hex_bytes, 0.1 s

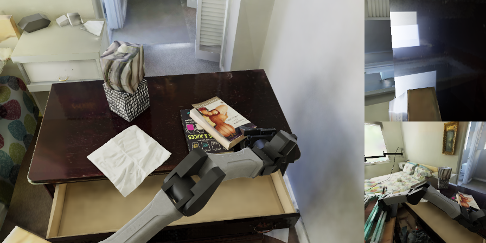R 199 812 679, -5 38 92, 3 92 -38, 46. Camera 860, 0 74 67, 100 0 0

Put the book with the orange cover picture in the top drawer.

8008008008047F47F9FD7
